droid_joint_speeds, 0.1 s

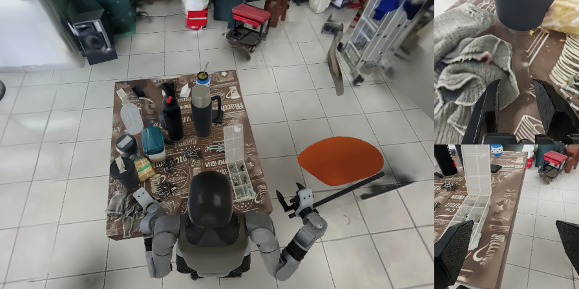R joints 23 -18 -69 -36 30 43 73, 161 -287 164, 90 33 -28, 33 -94 -4, 82. L joints 19 12 25 -49 -63 56 56, 178 286 29, 54 48 -69, 67 -74 1, 33. Camera -174 6 1079, 51 -3 -86, -3 -100 2

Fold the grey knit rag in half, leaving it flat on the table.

[0.00, 0.00, 0.00, 0.00, 0.00, 0.00, 0.00, 0.00, 0.03, -0.02, -0.06, 0.02, 0.08, -0.08, -0.04, 0.66]
